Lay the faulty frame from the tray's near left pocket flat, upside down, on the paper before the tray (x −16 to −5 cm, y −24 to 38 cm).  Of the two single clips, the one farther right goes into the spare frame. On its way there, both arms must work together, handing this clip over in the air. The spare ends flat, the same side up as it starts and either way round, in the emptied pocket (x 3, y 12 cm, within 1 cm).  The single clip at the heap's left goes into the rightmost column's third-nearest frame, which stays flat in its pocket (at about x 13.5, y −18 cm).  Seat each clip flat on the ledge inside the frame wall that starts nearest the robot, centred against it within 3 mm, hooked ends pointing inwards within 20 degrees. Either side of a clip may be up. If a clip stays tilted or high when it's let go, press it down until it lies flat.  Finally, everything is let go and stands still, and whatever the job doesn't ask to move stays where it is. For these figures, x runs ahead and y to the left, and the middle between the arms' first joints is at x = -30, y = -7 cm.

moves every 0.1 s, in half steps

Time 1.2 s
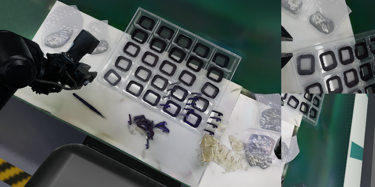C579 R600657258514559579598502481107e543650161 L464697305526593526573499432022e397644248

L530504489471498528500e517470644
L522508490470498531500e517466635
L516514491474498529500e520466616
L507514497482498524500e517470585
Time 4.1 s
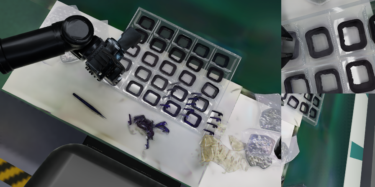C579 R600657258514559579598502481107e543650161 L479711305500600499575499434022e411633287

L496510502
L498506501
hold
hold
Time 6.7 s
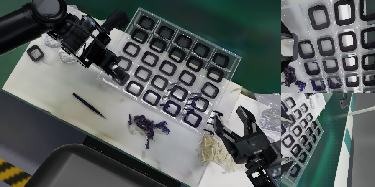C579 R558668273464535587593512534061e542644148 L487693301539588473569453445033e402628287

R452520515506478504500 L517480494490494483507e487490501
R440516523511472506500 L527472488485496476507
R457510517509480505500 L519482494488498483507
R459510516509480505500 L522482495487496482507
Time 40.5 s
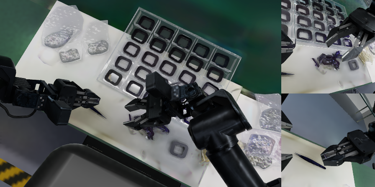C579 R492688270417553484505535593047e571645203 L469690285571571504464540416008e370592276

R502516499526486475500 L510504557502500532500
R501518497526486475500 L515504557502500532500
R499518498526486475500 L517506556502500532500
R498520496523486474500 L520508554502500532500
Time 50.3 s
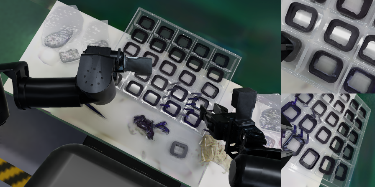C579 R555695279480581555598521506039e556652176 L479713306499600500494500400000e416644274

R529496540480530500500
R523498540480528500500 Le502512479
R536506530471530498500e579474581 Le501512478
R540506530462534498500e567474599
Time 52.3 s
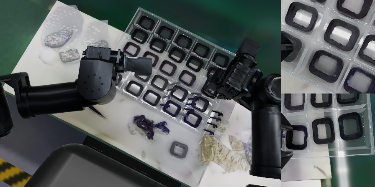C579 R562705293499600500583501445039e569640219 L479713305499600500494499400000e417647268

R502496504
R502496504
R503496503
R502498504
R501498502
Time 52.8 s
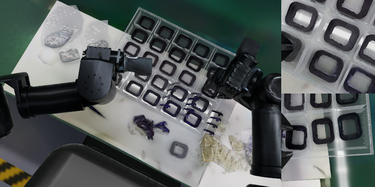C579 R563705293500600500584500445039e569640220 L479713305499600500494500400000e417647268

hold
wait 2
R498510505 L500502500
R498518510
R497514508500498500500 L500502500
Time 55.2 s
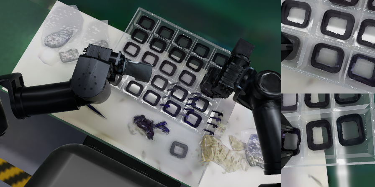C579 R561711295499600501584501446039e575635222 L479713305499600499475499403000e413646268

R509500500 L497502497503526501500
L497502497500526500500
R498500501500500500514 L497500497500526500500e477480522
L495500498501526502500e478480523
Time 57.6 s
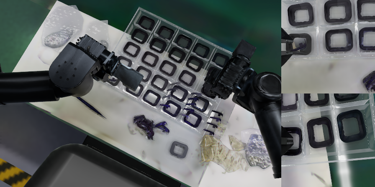C579 R561711295499600500581501442000e579632221 L474706307498600500448499415015e403638274

R503504501 L493494510499496498500e491486515
R502504499 L496492511
L500494509
R500506500 L502494505
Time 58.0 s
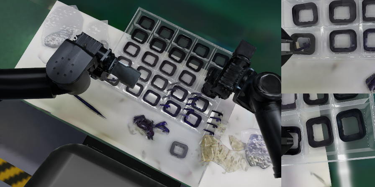C579 R561712295499600500581501442000e579632221 L473705308498600499449498414015e401636276

R500512500 L504494505
R500512500 L504496505
R498506501e506492504 L504496505
Re507492501 L504496505
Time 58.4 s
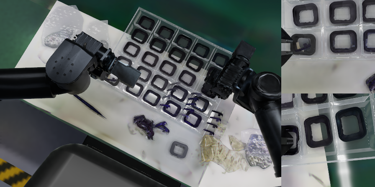C579 R561713295499600500581501442000e579631222 L473705308498600499449499414015e401636276

L503496503
L503498501
hold
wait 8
R499484498 L502504486503502503535
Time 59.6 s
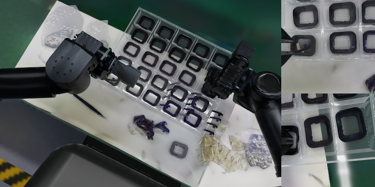C579 R561712295499600500581501442000e580631222 L473705308499600501449500414021e401636276

R499466498 L504508470504506505535
R492454493502500499540 L503518463501510506523
R490454487502500499540 L500522476501508508506
R488464483500500500540 L498522486501506506500
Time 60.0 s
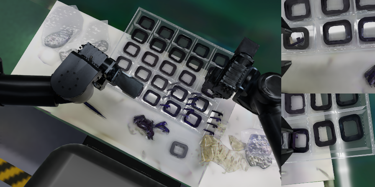C579 R560703293500600500581500441035e583630218 L474708303495600504445500417049e403638275

R492476488500500500532e524484489 L499516489502506504500
R489484485501500502519e526480490 L498514495
R495486485501498497509 L498516495500502504500e505496511
R492490486 L497516497e506496513
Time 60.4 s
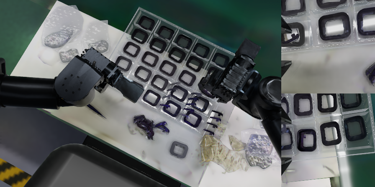C579 R559700291500600501581501441060e587628216 L474711302493600505443500418049e404638275

R490494487 L498510501501502502500
R492498486e518482496 L498508501
R492498488e521476502 L497508497501502502500
R502496495 L497510497
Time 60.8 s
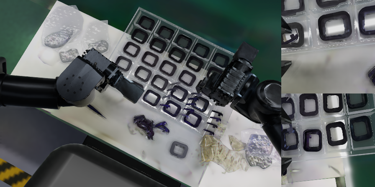C579 R557699288500600501581501441060e589626215 L474712303493600506442501419049e404638276

R500496500 L498512496
L498514496
Re510480508 L498510496
Re510480508 L497506497
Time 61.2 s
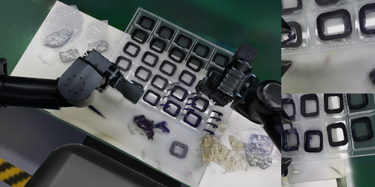C579 R557699288499600501581501441060e590624215 L474713303492600506442501419049e404638275

R505496502 L498504496
L498502496
R497502499 L497502497
L497502497
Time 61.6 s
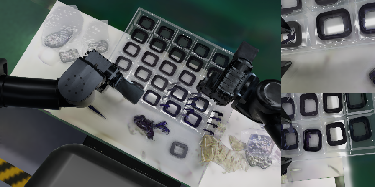C579 R557699288500600501581500442060e591624216 L474714303492600506442501419049e404638275

hold
hold
hold
hold
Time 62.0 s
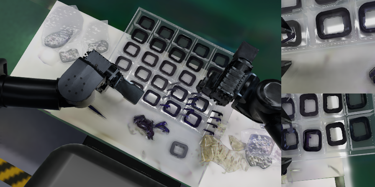C579 R557699289500600501581501442060e591623216 L474714302492600506442500419049e404638275

hold
L497500499
L495500498
L496500495
L496500495
L498500496
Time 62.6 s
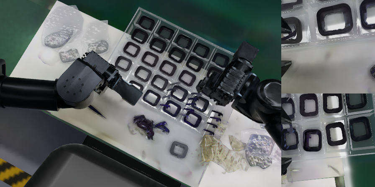C579 R557699289500600501581501442060e591623216 L472714301492600505442500419049e403638275

L499498498
L499498498
L498498496
hold
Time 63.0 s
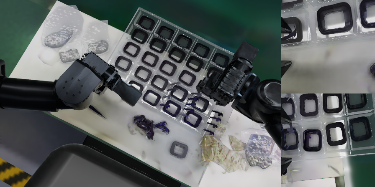C579 R557699289500600501581501442060e591623216 L472714301492600506442500419049e403638275

hold
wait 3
L498500496
L498500496
L498500495
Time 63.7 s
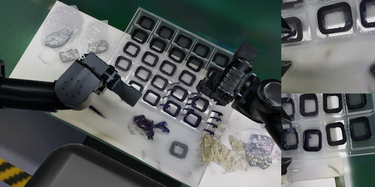C579 R557699289500600501581501442060e591623216 L472713301492600506442500419050e403638275

L499500494
L501500493
L500500491
L501500488
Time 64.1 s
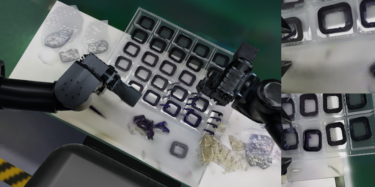C579 R557699289500600501581501442060e591623216 L472713301492599507442501419050e403638275

L502502490
L502502490
L502502490
L502502490
L502502490
L500502491
L501502493
L501502493
L501502493
L501502493
L501502493
L501502493
L499502494
L499502494
L499502494
L499502494
L500502496
L500500496
L500498496
L500498496
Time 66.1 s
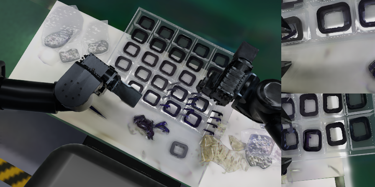C579 R557699289500600501581501442060e591623216 L472713300492599506442501419051e403638274

L500498496
hold
L502494510
L501494513
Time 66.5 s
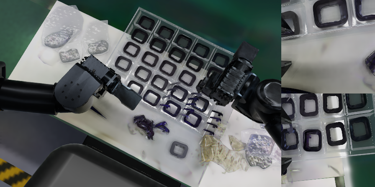C579 R557699289500600501581501442060e591623216 L472713298492600504441499419050e403638274

L501494513
L501496511
L500496509
L499498507
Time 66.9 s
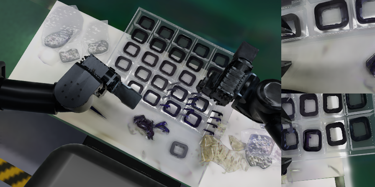C579 R557699289500600501581501442060e591623216 L472713299492600505441500419050e403638274

L500498504
hold
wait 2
L501490497500498500500
L503478497500494500500
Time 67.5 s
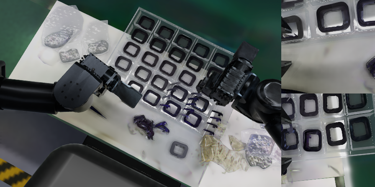C579 R557699289500600501581501442060e591623216 L472711299492600506443500418050e403638275

L501476488500490500500
L498478481498488501500
L500490471497492499500
L501498469
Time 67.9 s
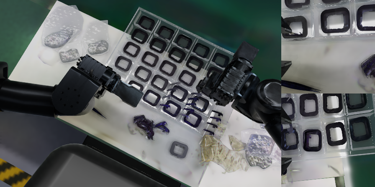C579 R557699289500600501581501442060e591623216 L472707297492599506449501414050e403638275

L509504472e510500508
L519506478e520502515
L517504494
L509508500
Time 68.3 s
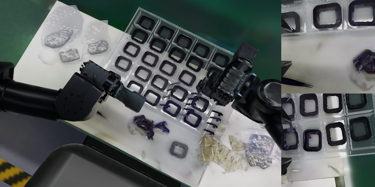C579 R557699289500600501581501442060e591623216 L474708294492600505449500414050e405638276

L505508502
L506506504
L506506504
L507504506
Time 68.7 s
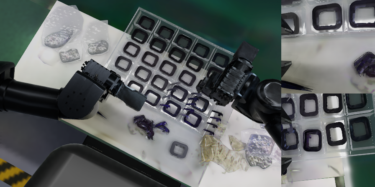C579 R557699289500600501581501442060e591623216 L474709295491600505449500414050e406639276

L507502506e509494516
L507500506e510492517
L503498512
L502500514
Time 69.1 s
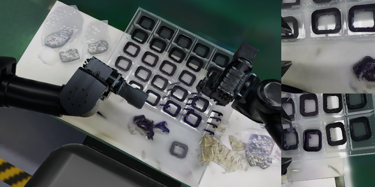C579 R557699289500600501581501442060e591623216 L475709297492600505449500414050e407638278

L500500515
L501500511
L499500507
L497500508
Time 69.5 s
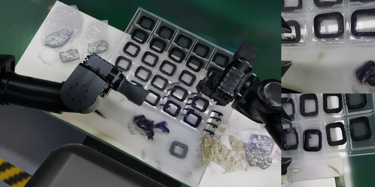C579 R557699289500600501581501442060e591623216 L475709299492600505449500414050e407637279

L496500511
L494500511e500490513
L495498509e500490513
L498498505
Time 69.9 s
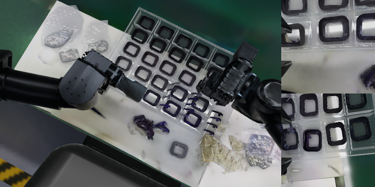C579 R557699289500600501581501442060e591623216 L474709301492600505449500414050e406636280

hold
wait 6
L497500488498498496500
L495498478495496494500
L491502476494496492500
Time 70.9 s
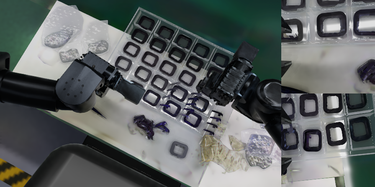C579 R557699289500600501581501442060e591623216 L474709298495600503450500413050e404636279

L493506479495496489500
L493504485495496494500
L496504495
L501506502
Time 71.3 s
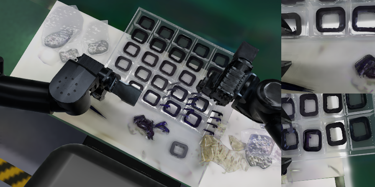C579 R557699289500600501581501442060e591623216 L473710296499600500451499413050e401636277

L501506502
L502506504
L502506504
L503504503
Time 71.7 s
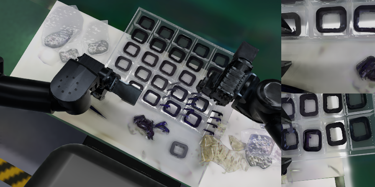C579 R557699289500600501581501442060e591623216 L473712296499600500451499413050e401636277

L503504503
L503506503
L502506504
L501506502
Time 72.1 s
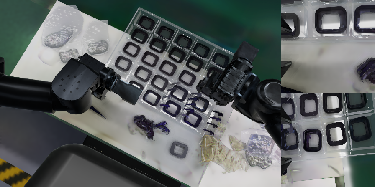C579 R557699289500600501581501442060e591623216 L473713297499600500451499413050e402636276

L502504499
L501504497
L500504496
L498504496
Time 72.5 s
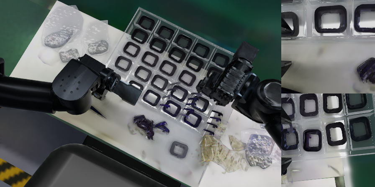C579 R557699289500600501581501442060e591623216 L473713297499600500451500413050e402637276

L498502496
hold
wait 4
L499496498
L502490499
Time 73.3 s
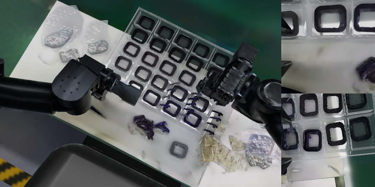C579 R557699289500600501581501442060e591623216 L473713296499600500452499412050e402637276

L506494513500500500512
L511500530502498499512
L514500531502496499508
L517498527
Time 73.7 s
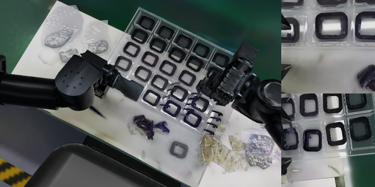C579 R557699289500600501581501442060e591623216 L475713299498600499453499412061e404637277

L514498520
L512498517
L509496511
L506496508
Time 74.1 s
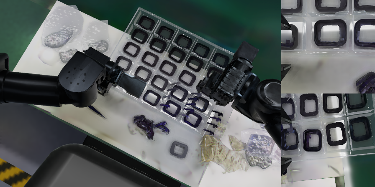C579 R557699289500600501581501442060e591623216 L476714301498600500453499412062e405637278

L501482502
L498468495
L496454502
L494448507
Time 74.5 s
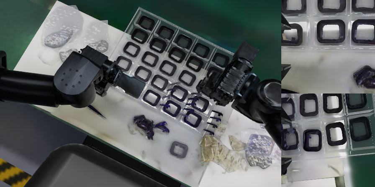C579 R557699289500600501581501442060e591623216 L475707300498600499453498412062e403635279

L482446539
L470450560
L477464555
L490482531
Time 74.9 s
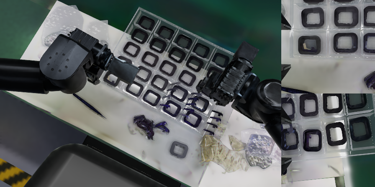C579 R557699289500600501581501442060e591623216 L471700308499600499453499412062e399630282

L496492515
L495492518
L495492518
L495492518
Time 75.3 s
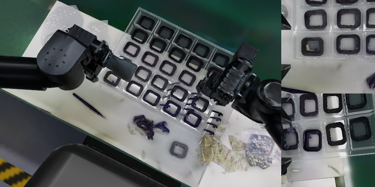C579 R557699289500600501581501442060e591623216 L470699310499600499453499412062e398629283

L494492516
L498494514
L501496511
L501496508
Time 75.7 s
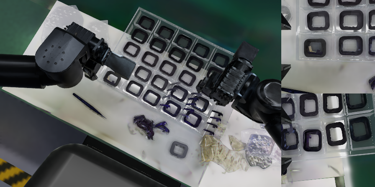C579 R557699289500600501581501442060e591623216 L469698311498600499453499412062e397628283

L501496506
L501496506
L500498504
hold
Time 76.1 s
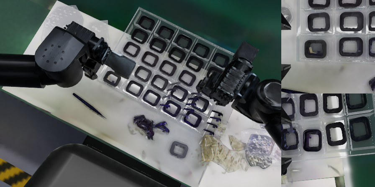C579 R557699289500600501581501442060e591623216 L469698311499600500453499412062e398628283

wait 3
L509504481
L518508461
L524522443
L525534440
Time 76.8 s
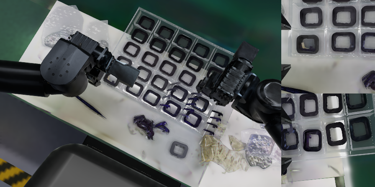C579 R557699289500600501581501442060e591623216 L472700305499600501453500412062e400631282

L518548452
L512552468
L503542479
L502534486
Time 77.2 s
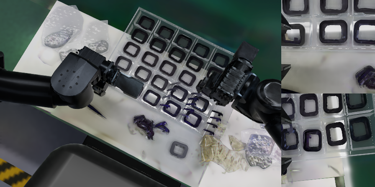C579 R557699289500600501581501442060e591623216 L474709300499600501453500412062e403635278

L500530491
L501526493
L502514495
L503512497
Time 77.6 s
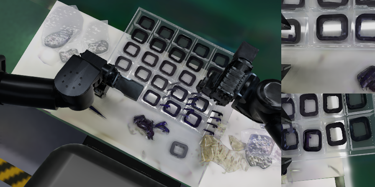C579 R557699289500600501581501442060e591623216 L474713299499600500453500412062e403637277

L504514500
L502512499
L505506502
L508502503
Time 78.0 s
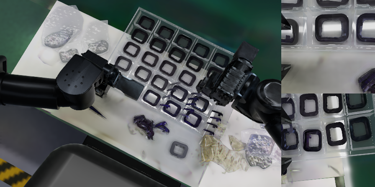C579 R557699289500600501581501442060e591623216 L475715300499600500453500412062e404637277

L508500503
L508500503
L510502502
L509500500
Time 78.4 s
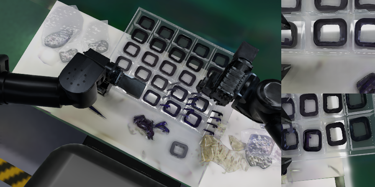C579 R557699289500600501581501442060e591623216 L476715301499600500453500412062e405638277

L504500498
hold
L501502497
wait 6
L502500499
L503500501
L504500505
